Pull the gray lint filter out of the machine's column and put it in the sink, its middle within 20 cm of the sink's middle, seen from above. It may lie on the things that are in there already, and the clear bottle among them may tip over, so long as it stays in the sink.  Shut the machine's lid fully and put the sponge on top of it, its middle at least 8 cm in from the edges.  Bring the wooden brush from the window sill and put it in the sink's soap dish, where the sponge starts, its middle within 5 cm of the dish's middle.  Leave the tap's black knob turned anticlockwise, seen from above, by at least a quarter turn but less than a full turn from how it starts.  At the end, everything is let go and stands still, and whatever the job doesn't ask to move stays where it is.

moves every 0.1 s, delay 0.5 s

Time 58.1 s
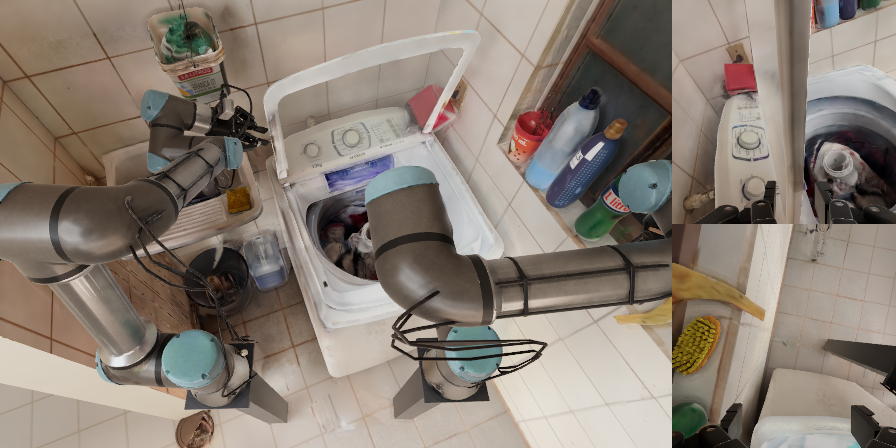C559 R643690335500600500414500448088 L442707447572564528513526404035

L509507503
L513511505
L516515505
L518516505500501501500
L519517505
L519517505
L519517503501501501500
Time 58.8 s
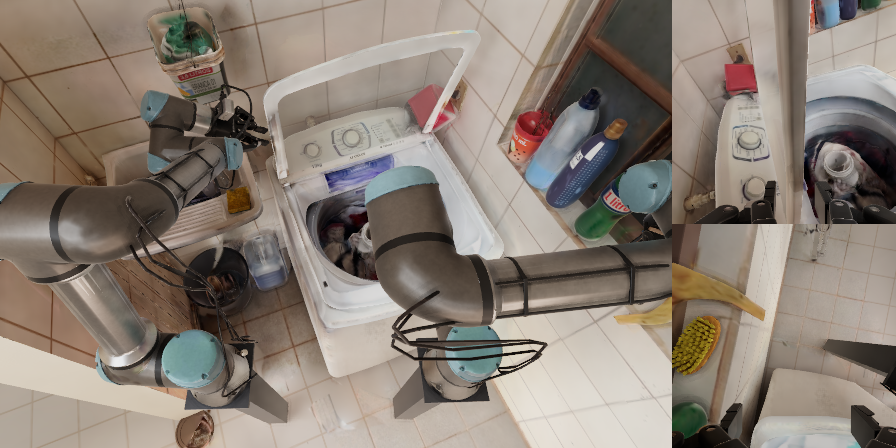C559 R643690335500600500414500448088 L442708447572564528513527405035

L519517501502502501500
L516515499502502501500
L515513495504503501500
L513512491505504502500
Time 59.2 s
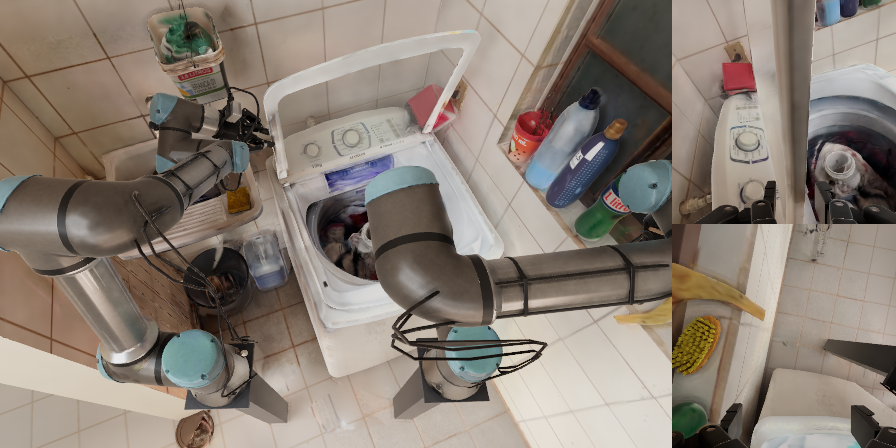C559 R643690335500600500414500448088 L446711449572564528513527405035

L512511487506506502500
L511510483507507502500
L511510479508508503500
L511509478508508503500
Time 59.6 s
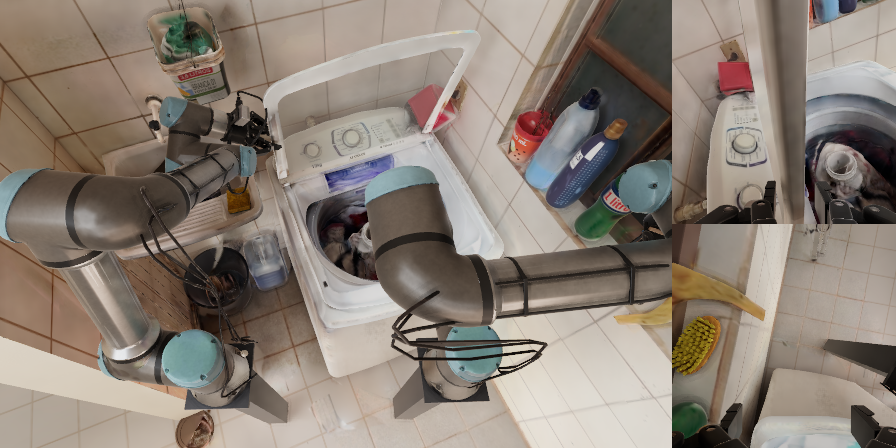C559 R643690335500600500414500448088 L450715449571564528511528405035

L510508479508507503500
L510508479508507502500
L509508479508507502500
L509509478508507502500
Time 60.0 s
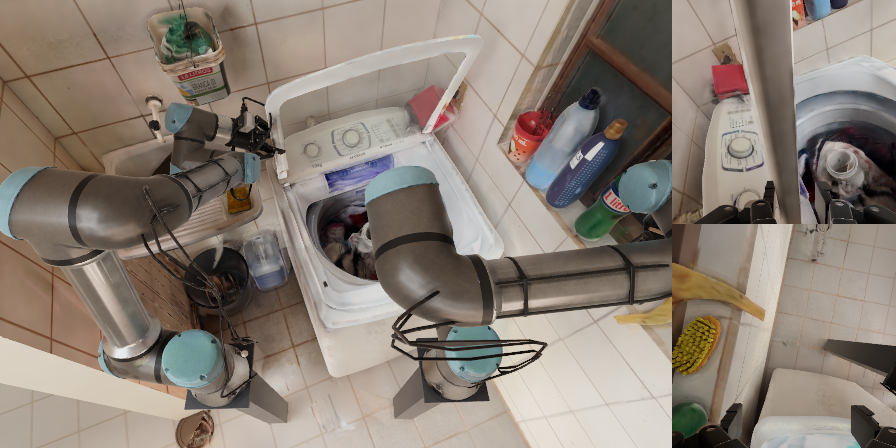C559 R643690335500600500414500448088 L453717447572564528507533406036

L509509478509507502500
L508509480508507502500
L508510480508507502500
L508510480508507503500
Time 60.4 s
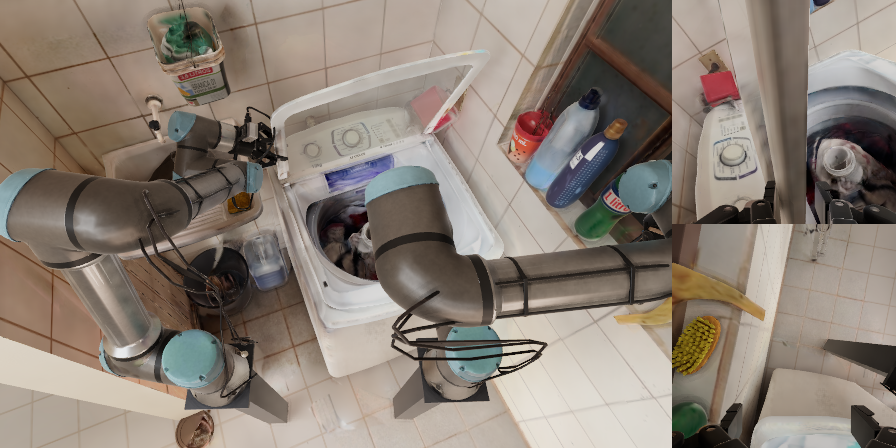C559 R643690335500600500414500448088 L455719442572564528500540408036

L508511480508507503500
L508511480509506503500
L507511481508506502500
L507512481508506502500
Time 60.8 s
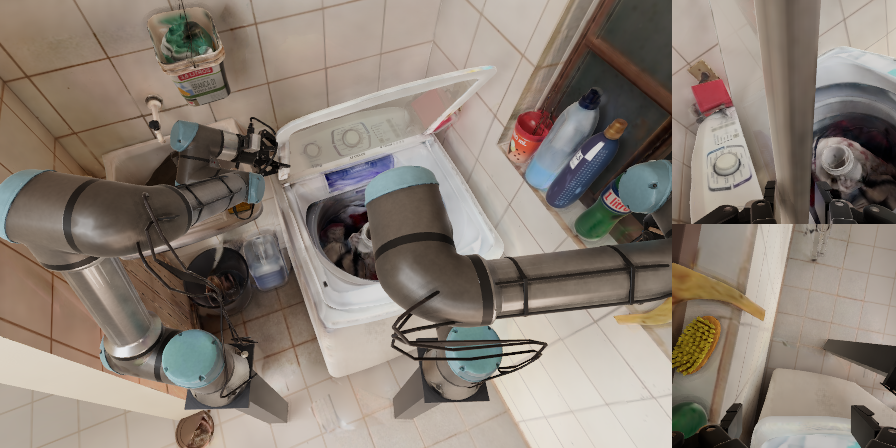C559 R643690335500600500414500448088 L457721437572563528495546411036

L507512481508506502500
L507513481508506502500
L507512482509506502500
L507512483508505502500
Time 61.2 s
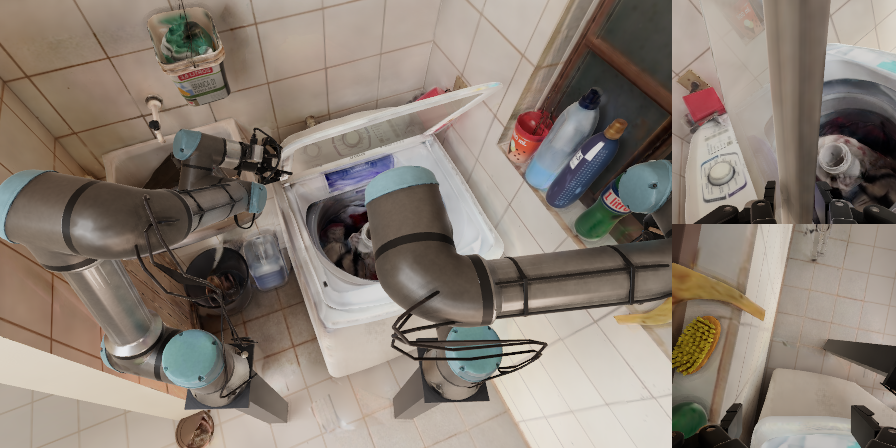C559 R643690335500600500414500448088 L459724432572563528489551415036

L506513484508505502500
L506514484508505502500
L506515483508505503500
L506516483508505503500
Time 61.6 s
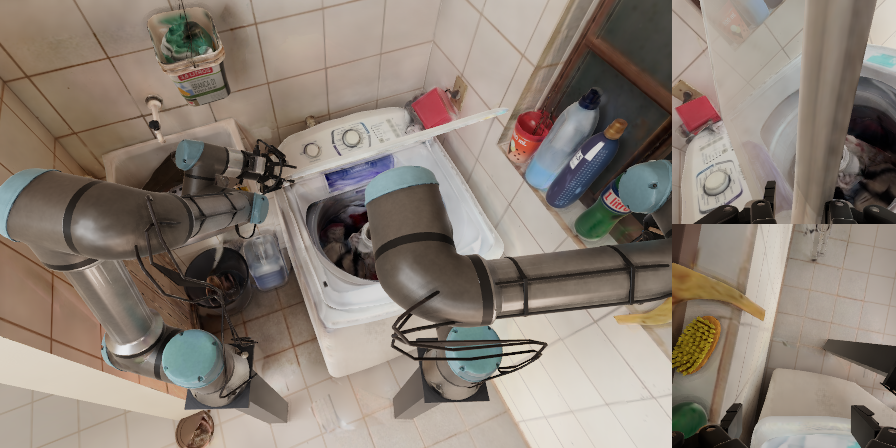C559 R643690335500600500414500448088 L461727427573562529483557419036

L506515484507505503500
L506515485507505502500
L505516485507505502500
L505517485508505502500
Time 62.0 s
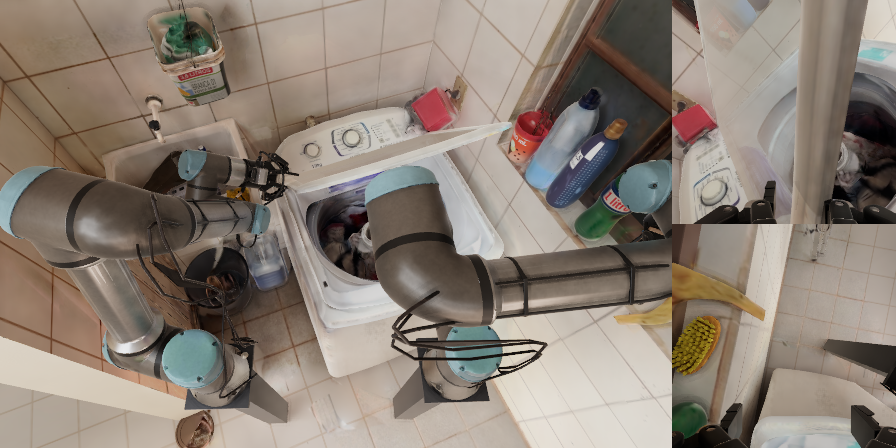C559 R643690335500600500414500448088 L462730423573562530479561424036

L505517485508505502500
L505516487508505502500
L505516487508504502500
L505517488508504502500
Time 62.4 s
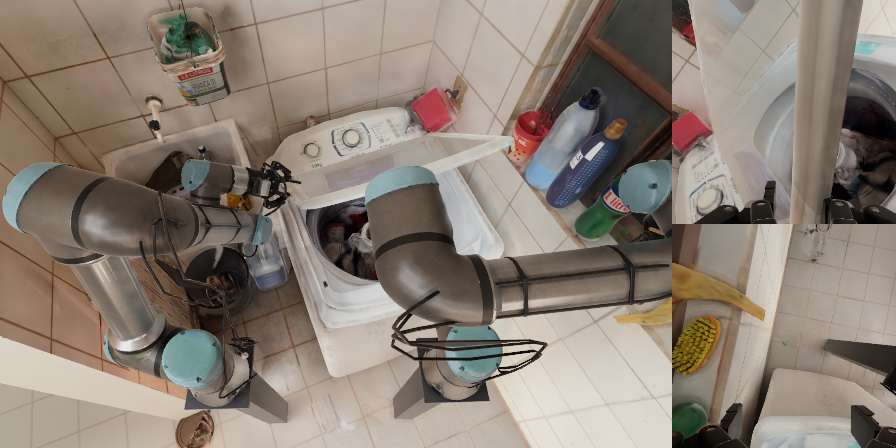C559 R643690335500600500414500448088 L463734419573562530474565429036

L504518487508504503500
L504519487508505503500
L504517488507504503500
L504518489507504502500
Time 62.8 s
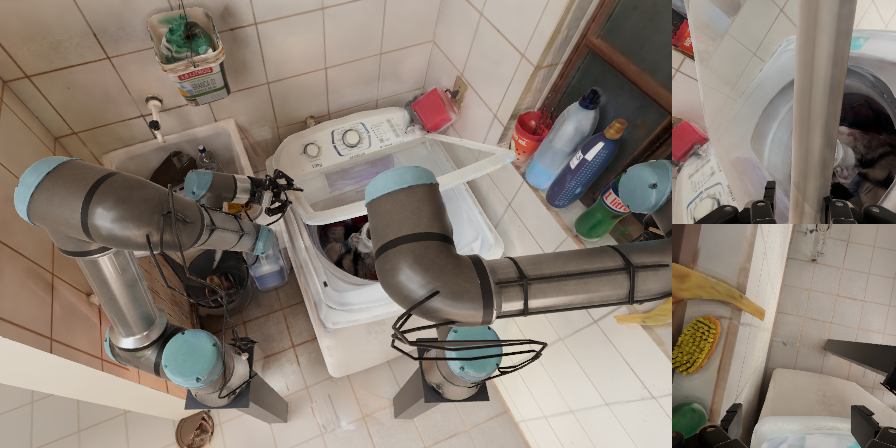C559 R643690335500600500414500448088 L465738415573561531470569434036

L504518489507504502500
L504519489508504502500
L504520489508504502500
L503518490508504502500
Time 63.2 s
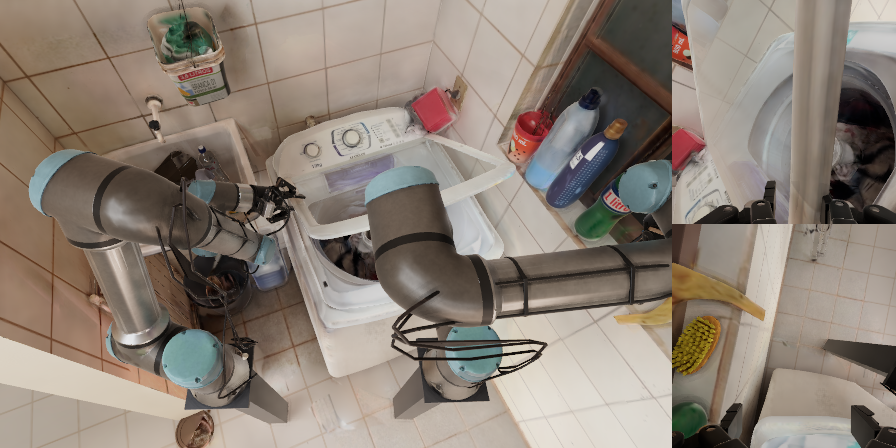C559 R643690335500600500414500448088 L466742412573561532467572439036

L503518491508504503500
L503519491508504503500
L503520491508504503500
L503521491508504503500
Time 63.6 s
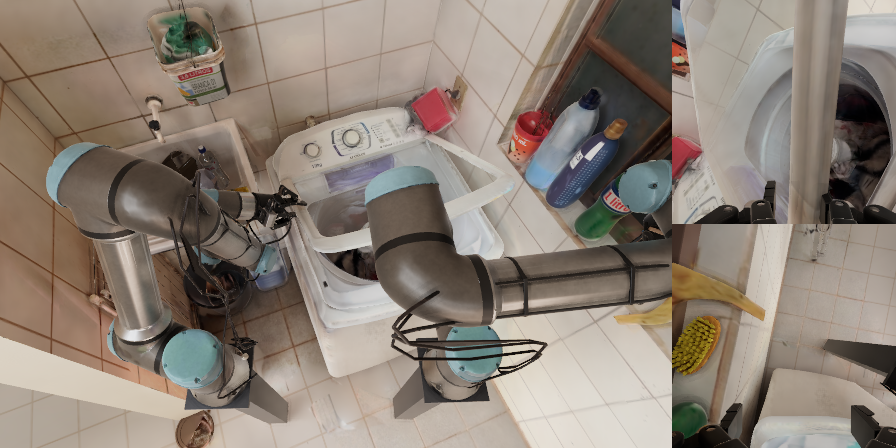C559 R643690335500600500414500448088 L466747409573560533463575445036

L503519492507504502500
L502519493507504502500
L502519493508504502500
L502520493508504503500
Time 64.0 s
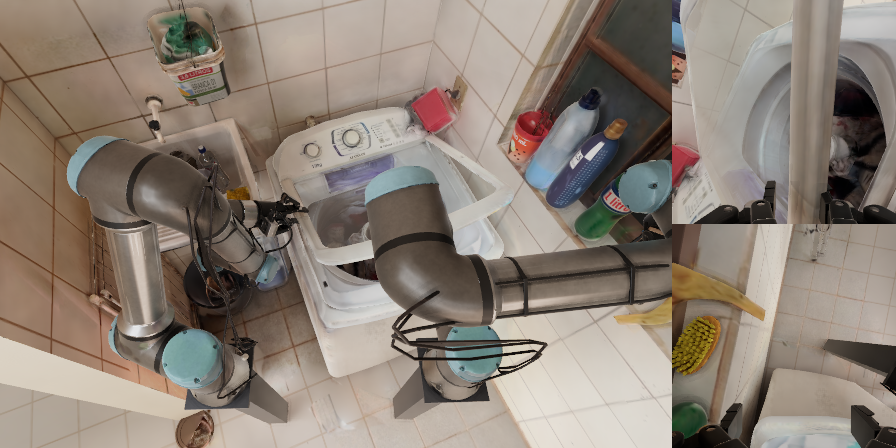C559 R643690335500600500414500448088 L467751407572560534460577451036

L502521493508503503500
L502519494508503503500
L502520495508503502500
L502520495508503502500
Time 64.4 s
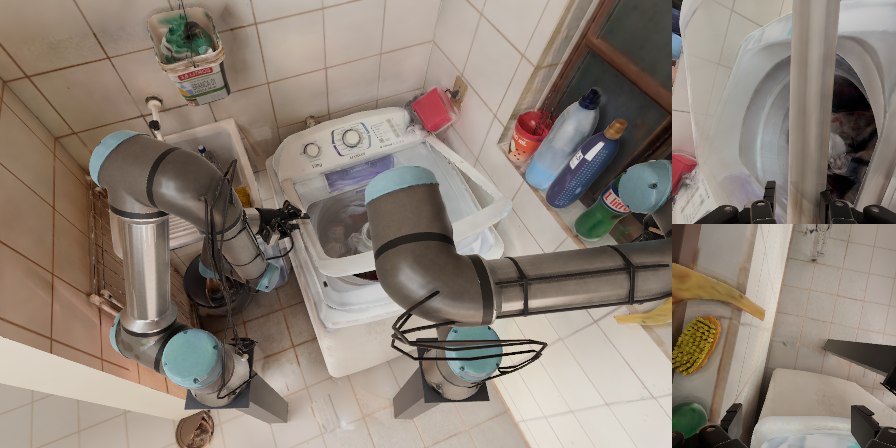C559 R643690335500600500414500448088 L468757405572560536456579457036

L502521496508503503500
L501522496508504503500
L501520496507503503500
L501521497508503503500
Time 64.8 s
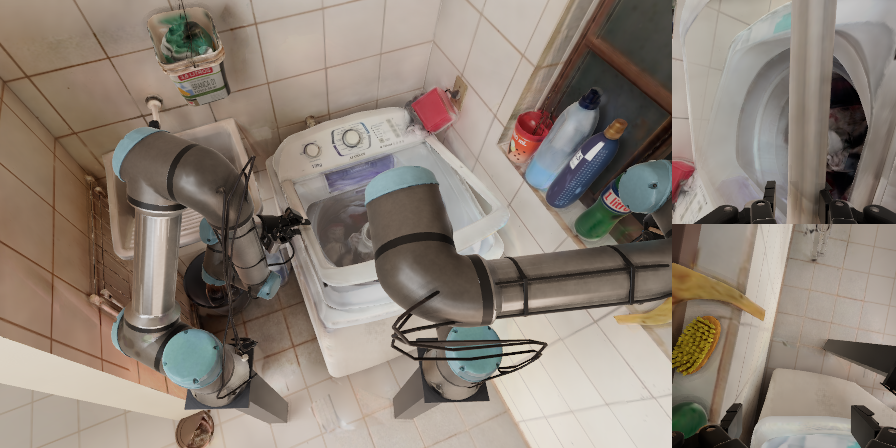C559 R643690335500600500414500448088 L468762403571559537453580463036

L501521497508503503500
L501520498508503503500
L501520498508503502500
L501518499507503502500
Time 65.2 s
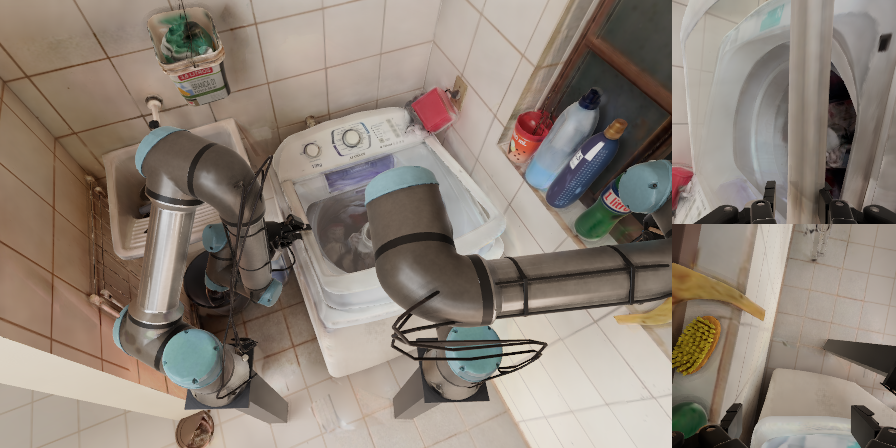C559 R643690335500600500414500448088 L468767402571559539450581469036

L501515499506503502500
L501513500505503502500
L501512500505503502500
L501512500504502502500
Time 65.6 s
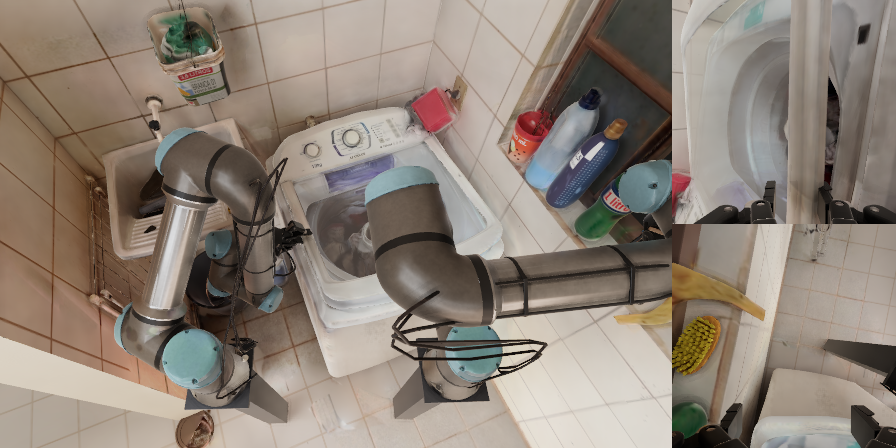C559 R643690335500600500414500448088 L468772401570558541447581475036

L501511500504502501500
L501510500504502501500
L501509501503502501500
L501507501503502501500
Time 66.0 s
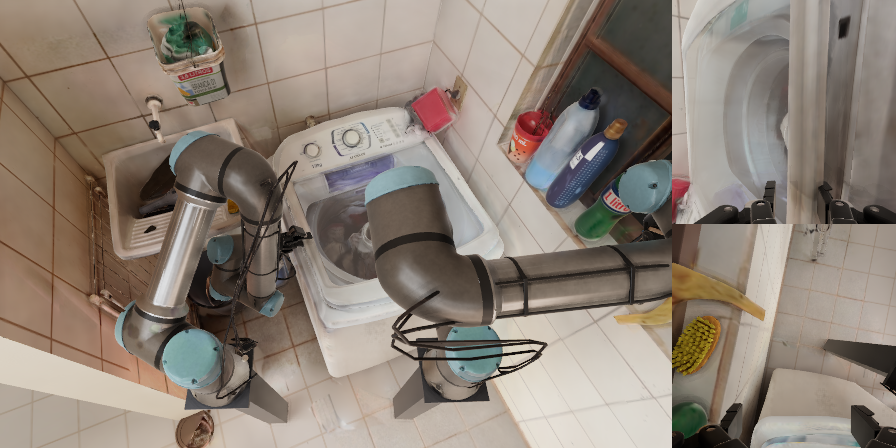C559 R643690335500600500414500448088 L468776400570558542445581480036

L501504501
L500502500
hold
L499499500
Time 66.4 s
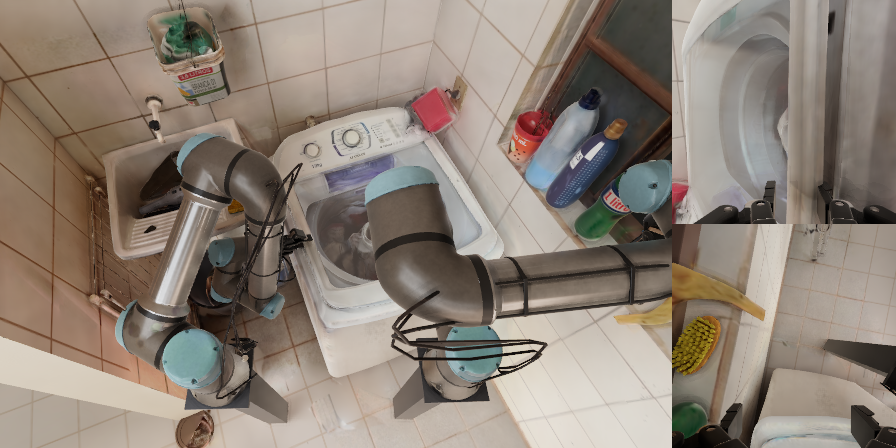C559 R643690335500600500414500448088 L468780400570558542443581484036

hold
L499499500
hold
L499499500
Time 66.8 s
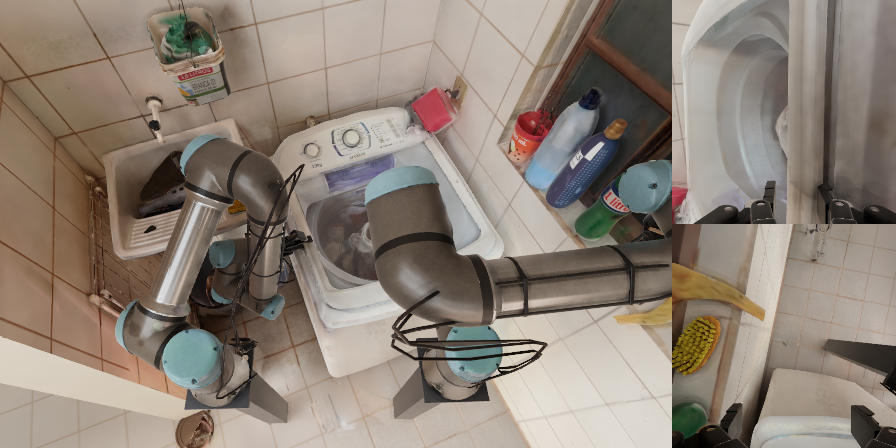C559 R643690335500600500414500448088 L468781400570558542442580485036

L499499500
L498499499
L498499499
L498499499
hold
L499500499
L499500499
L499500499
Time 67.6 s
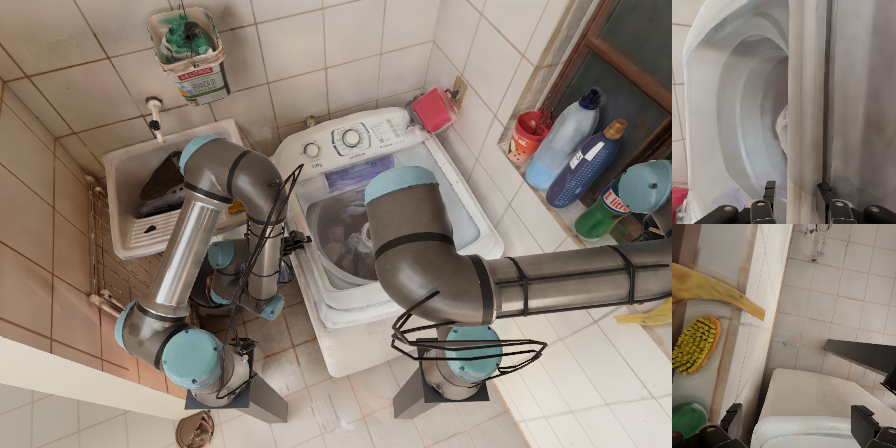C559 R643690335500600500414500448088 L467781400570558542442580486036

L498500499
hold
L498500500
L498501500
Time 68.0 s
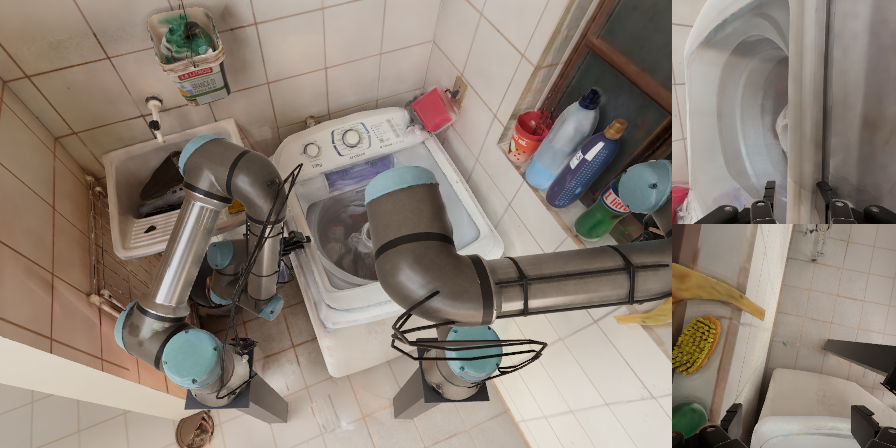C559 R643690335500600500414500448088 L466781400570558542442581486036

L497501500
L497501499
L496501499
L497502499
L496502499
L496502499
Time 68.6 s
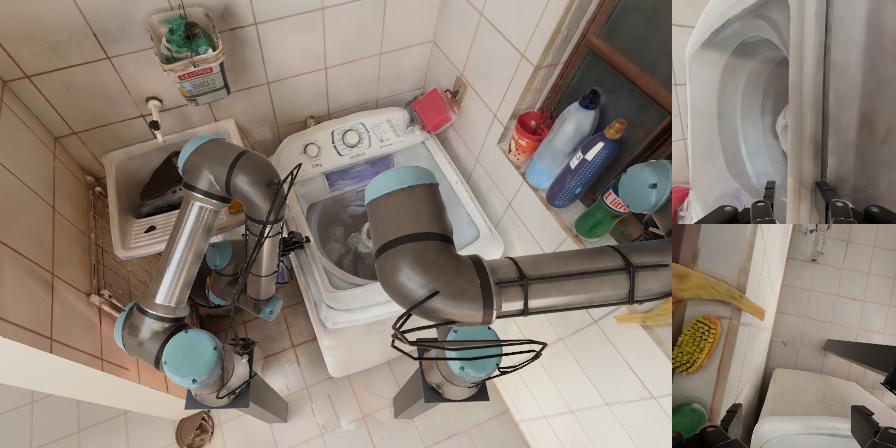C559 R643690335500600500414500448088 L466781399570557542443581486036

L496502499
L496502499
L496502499
L496502499
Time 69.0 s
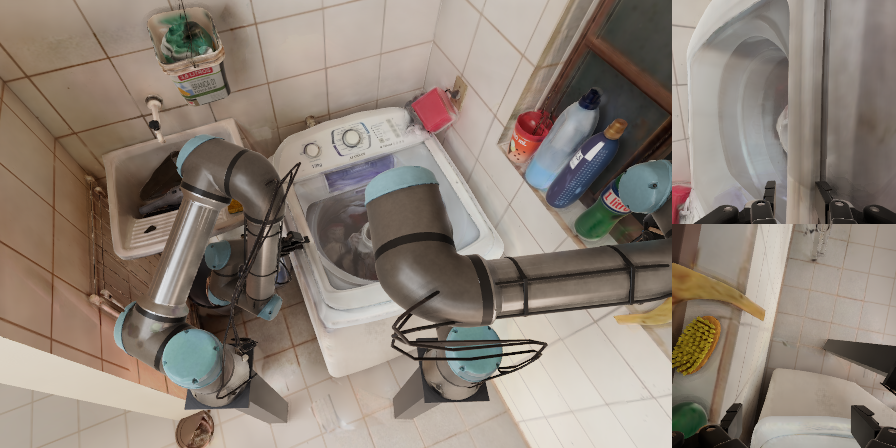C559 R643690335500600500414500448088 L465780399570557542443581486036

L497503499
L498503500
L499503500
L499502500
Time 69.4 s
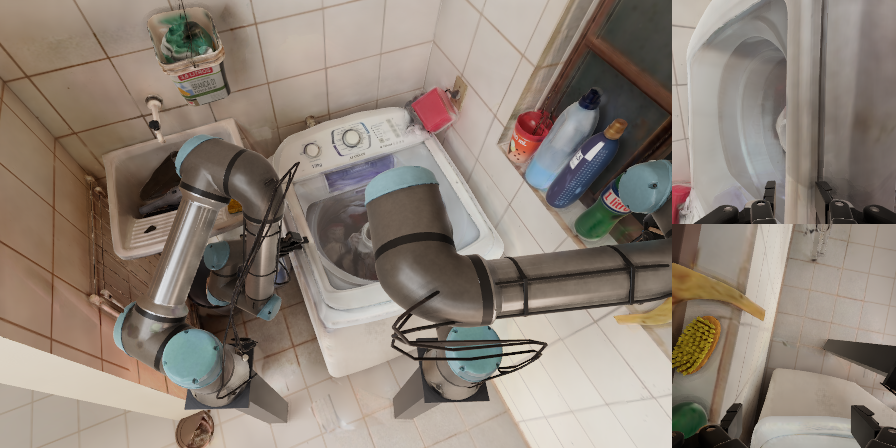C559 R643690335500600500414500448088 L464780399570557542443581486036

L499502500
L499502500
L499502500
hold
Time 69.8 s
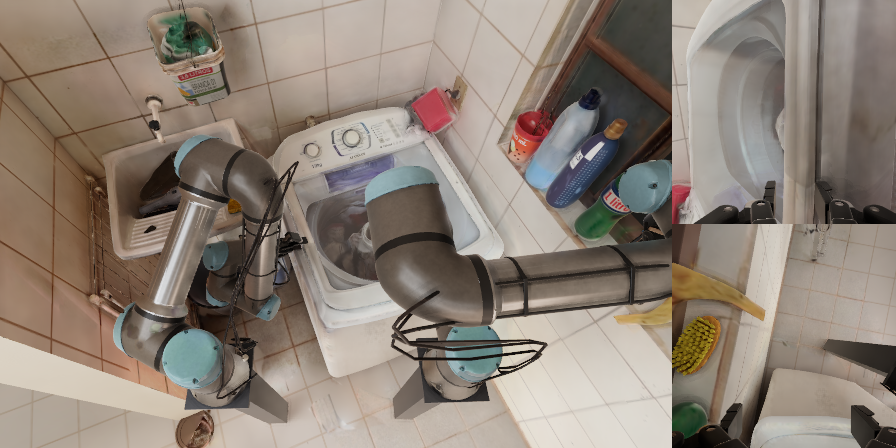C559 R643690335500600500414500448088 L464780399570557542443581486036

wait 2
L497496500498499499500
L493493499497498498500
L491487500496499500515
L491482501496500502515
L491479503495501505515
L492477503495502507515
L492476504495502508500
